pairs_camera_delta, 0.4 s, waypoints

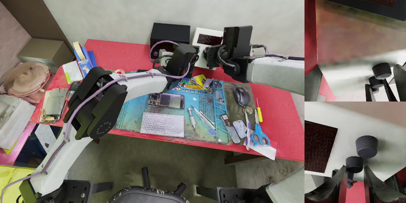R 229 -202 593, 14 -48 86, 19 87 46, 20. L 185 -195 628, 38 -60 71, 6 -75 -66, 87. Camera 554, -1 -48 -88

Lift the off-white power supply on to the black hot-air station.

R: position x=+1 y=+1 z=+1 rotation rx=+0.0 ry=+0.4 rz=+0.0 grip=-20 | L: position x=-1 y=+2 z=+2 rotation rx=+0.2 ry=-0.3 rz=+0.2 grip=-41
